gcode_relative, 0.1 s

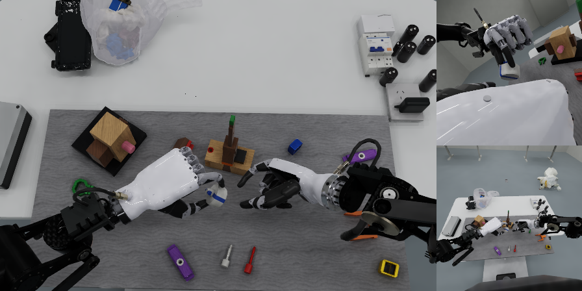R 353 -35 218, -12 99 -9, 82 5 -57, 46, tips -56 108 187, -62 175 204, -63 120 151, -83 124 141, -103 129 132. L 352 16 217, -13 -80 -59, 55 -55 63, 37, tips 36 109 188, 38 182 198, 43 127 147, 64 131 139, 85 135 132. Camera 150 3 977, 36 1 -93, 2 -100 0

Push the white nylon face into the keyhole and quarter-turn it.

T1 G91 G1 X-0.1 Y1.5 Z-0.1 A0.0 B0.0 C0.0 S50.4
T2 G91 G1 X-0.6 Y-1.5 Z-0.2 A-0.2 B0.1 C-0.2 S0.0
